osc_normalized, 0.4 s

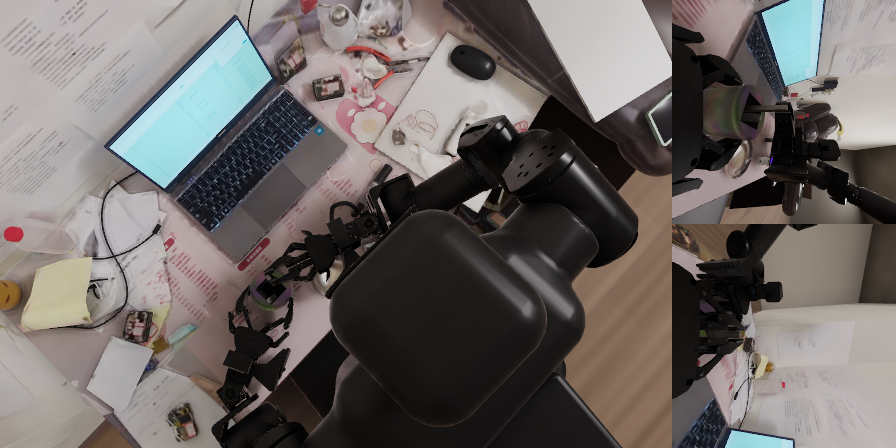R 249 106 126, 36 93 5, 93 -35 -9, 11. L 235 137 54, 42 -90 -14, -91 -42 0, 83. Camera 142 37 1217, 8 -8 -99, -73 -69 0

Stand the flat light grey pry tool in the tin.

[0.003, 0.001, -0.081, 0.000, 0.000, 0.000, 1.00, 0.000, 0.000, 0.000, 0.000, 0.000, 0.000, -0.37]
